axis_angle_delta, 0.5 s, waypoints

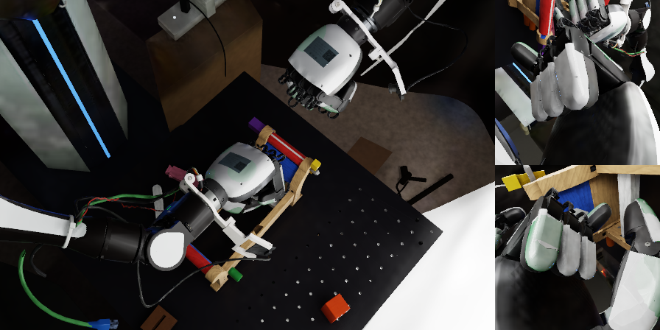R 442 60 63, -17 38 -91, 3 -92 -39, 15, tips 38 93 69, 39 53 72, 24 75 5, 40 72 -8, 55 70 -19. L 424 216 164, -21 4 -98, -16 -99 0, 25, tips 17 -98 81, 18 -46 82, 14 -73 18, 31 -73 7, 48 -74 -3. Camera 647 -201 913, -28 30 -91, 73 68 0

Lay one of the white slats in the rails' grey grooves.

right position: -1.0 -0.8 2.8; rotation: -0.61 -0.53 0.60 1.0; gripper: 2.1; thumb: 0.0 0.0 0.0; index: 0.0 0.0 0.0; middle: 0.0 0.0 0.0; little: 0.0 0.0 0.0
left position: 0.0 0.0 0.0; rotation: 0.60 0.15 -0.78 0.1; gripper: 3.1; thumb: 0.0 0.1 0.0; index: 0.0 -0.1 0.0; middle: 0.0 0.0 0.0; ring: 0.0 0.0 0.0
